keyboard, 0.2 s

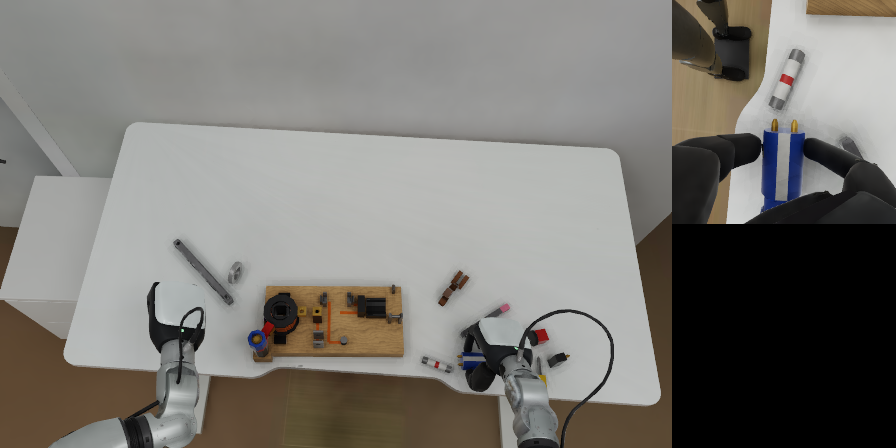R 260 1147 288, -26 96 -4, -4 3 100, 31, tips -10 88 192, -12 136 195, -17 98 120, -37 101 116, -58 103 121. L -282 1025 336, -36 87 33, 17 -29 94, 47, tips -6 72 201, -4 135 206, 5 92 124, 26 97 121, 46 101 126. Camera 1193, 0 89 45, 100 0 0

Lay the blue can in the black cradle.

R> x31 L> z6
